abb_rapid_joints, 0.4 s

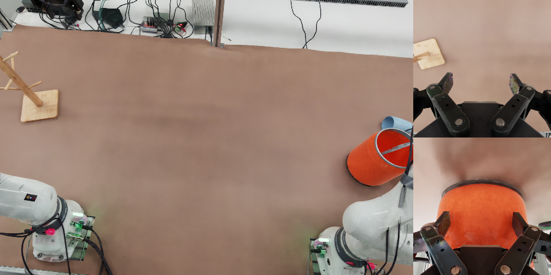R joints -19 40 -33 -108 40 94 7, 361 -791 63, -12 71 -70, -99 -16 0, 84. L joints -5 -1 1 -92 -1 95 -5, 568 496 481, 4 -3 -100, 3 -100 3, 84. Camera -141 -20 1124, 45 2 -90, 10 -100 2
T_ROB_R: MoveAbsJ [-19.1,39.7,-33.2,-108.4,40.2,93.7,6.9], vmax, fine, tool0;
T_ROB_R: g_MoveTo 83.6;
T_ROB_L: MoveAbsJ [-5.3,-1.1,1.3,-91.6,-1.1,94.6,-4.8], vmax, fine, tool0;
T_ROB_L: g_MoveTo 83.6;

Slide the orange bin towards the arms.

T_ROB_R: MoveAbsJ [-10.4,28.6,-34.1,-125.8,41.6,103.1,9.3], vmax, fine, tool0;
